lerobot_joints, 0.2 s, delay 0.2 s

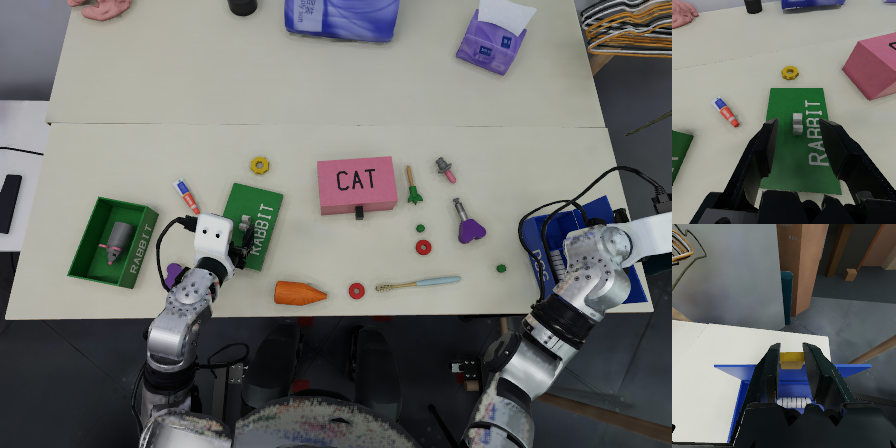R joints -50 -34 -26 28 39 44 -63, 365 -426 150, 31 -80 -51, -93 -36 -2, 24. L joints 0 24 15 -42 -27 70 0, 287 218 61, 83 -4 -56, -5 -100 0, 44. Camera 146 34 691, 27 2 -96, 19 -98 3
{"right_j1.pos": -50.1, "right_j2.pos": -33.9, "right_j3.pos": -25.8, "right_j4.pos": 27.5, "right_j5.pos": 39.1, "right_j6.pos": 43.9, "right_j7.pos": -63.3, "right_grip.pos": 29, "left_j1.pos": 0.5, "left_j2.pos": 24.0, "left_j3.pos": 15.1, "left_j4.pos": -41.8, "left_j5.pos": -27.4, "left_j6.pos": 70.3, "left_j7.pos": 0.0, "left_grip.pos": 54}

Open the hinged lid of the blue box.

{"right_j1.pos": -58.6, "right_j2.pos": -39.3, "right_j3.pos": -27.1, "right_j4.pos": 43.6, "right_j5.pos": 39.4, "right_j6.pos": 45.9, "right_j7.pos": -59.4, "right_grip.pos": 26, "left_j1.pos": 0.5, "left_j2.pos": 24.1, "left_j3.pos": 15.1, "left_j4.pos": -41.8, "left_j5.pos": -27.6, "left_j6.pos": 70.2, "left_j7.pos": 0.1, "left_grip.pos": 55}
